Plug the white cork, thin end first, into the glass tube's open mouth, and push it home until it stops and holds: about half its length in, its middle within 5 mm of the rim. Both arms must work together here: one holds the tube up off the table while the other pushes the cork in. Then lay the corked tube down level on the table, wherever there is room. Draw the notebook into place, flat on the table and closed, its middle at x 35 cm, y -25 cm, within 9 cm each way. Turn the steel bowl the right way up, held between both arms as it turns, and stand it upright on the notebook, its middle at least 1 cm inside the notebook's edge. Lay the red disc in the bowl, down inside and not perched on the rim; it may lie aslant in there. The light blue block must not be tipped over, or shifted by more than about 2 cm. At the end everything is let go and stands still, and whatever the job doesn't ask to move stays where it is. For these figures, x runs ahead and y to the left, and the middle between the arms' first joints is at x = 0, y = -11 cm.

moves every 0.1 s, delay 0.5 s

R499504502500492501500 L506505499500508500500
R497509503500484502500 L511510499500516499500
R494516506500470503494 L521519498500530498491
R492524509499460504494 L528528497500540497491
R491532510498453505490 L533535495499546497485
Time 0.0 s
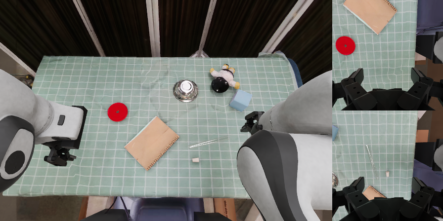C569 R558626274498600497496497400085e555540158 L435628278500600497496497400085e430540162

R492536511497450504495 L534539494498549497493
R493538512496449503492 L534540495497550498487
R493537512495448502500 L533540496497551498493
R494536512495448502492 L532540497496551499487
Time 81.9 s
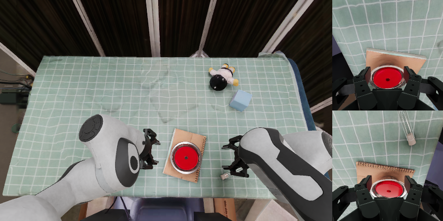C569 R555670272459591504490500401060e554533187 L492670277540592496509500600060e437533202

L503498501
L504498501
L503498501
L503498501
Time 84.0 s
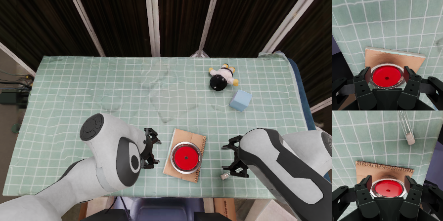C569 R555669271459591504490500400060e554533186 L493670277540591496509500600060e437533202

done
